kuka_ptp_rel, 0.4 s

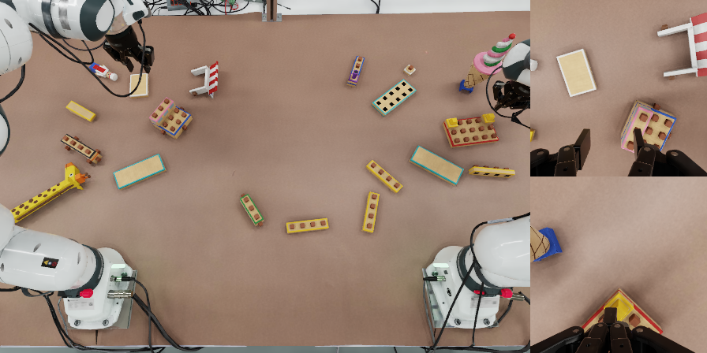R joints -7 17 -15 -130 10 147 9, 507 -724 82, 3 1 -100, -61 -79 -3, 1. L joints -12 12 0 -114 1 125 -2, 580 417 201, -1 0 -100, -18 -98 0, 50. Camera -89 23 1038, 35 1 -94, 0 -100 -1

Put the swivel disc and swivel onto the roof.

R: PTP_REL {A1 -0.55, A2 -0.05, A3 0.47, A4 0.04, A5 -0.39, A6 -0.10, A7 0.18}
R: GRIP(0.0)
L: GRIP(49.7)
